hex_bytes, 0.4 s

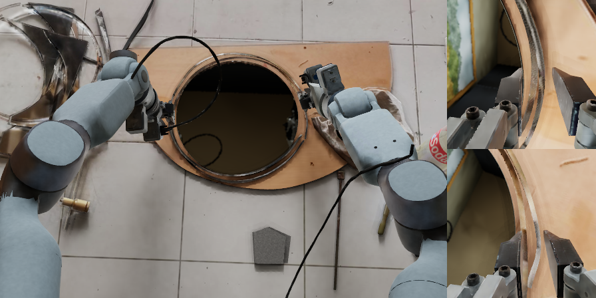R 207 1281 522, -21 85 49, 92 0 40, 19. L -142 1294 439, 22 97 1, -97 22 -5, 24. Camera 1331, 0 96 28, 100 0 0

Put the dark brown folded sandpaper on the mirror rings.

7FF8017FF800800800CD68037FC7FF800800800C0E
